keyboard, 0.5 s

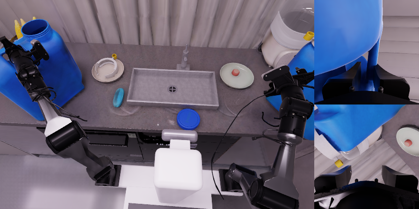R 485 520 444, 42 33 84, -64 77 2, 62. L -575 491 565, -64 12 76, -9 -99 8, 18. Camera 857, -1 85 52, 100 1 0

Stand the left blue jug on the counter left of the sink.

R> d103 r31 s35 k11 e11 l20 L> d2 r6 w1 i1 z44
